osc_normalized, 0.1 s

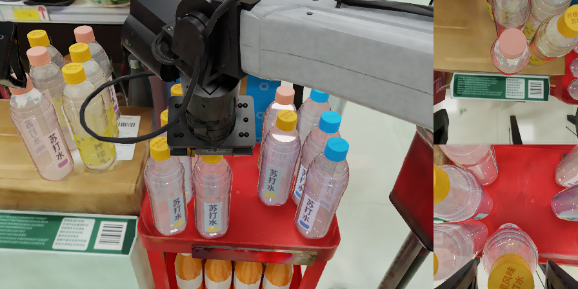R 277 0 194, 40 -1 -91, 0 -100 1, 52. L 281 278 306, 47 -1 -88, 1 -100 1, 98. Camera -85 1 551, 72 -2 -70, -1 -100 1

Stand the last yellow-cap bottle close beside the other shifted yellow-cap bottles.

[-0.007, -0.004, 0.061, -0.004, 0.002, -0.001, -0.07, 0.000, 0.000, 0.000, 0.000, 0.000, 0.000, -1.00]
